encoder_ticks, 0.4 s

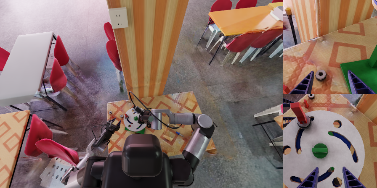R joints -86 -58 66 -126 -68 66 -50, 373 -5 327, 37 42 -83, 80 -60 5, 37. L joints 9 44 -23 -102 24 -4 79, 402 211 145, 86 -42 -30, -42 -91 5, 53. Camera 37 -32 1314, 48 2 -88, 0 -100 -2
1073,1389,2802,613,1271,2799,1476,37,2148,2548,1781,891,2320,2002,2946,53

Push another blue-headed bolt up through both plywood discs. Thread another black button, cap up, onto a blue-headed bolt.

1127,1338,2800,554,1339,2785,1507,37,2127,2558,1795,879,2339,2092,2929,54
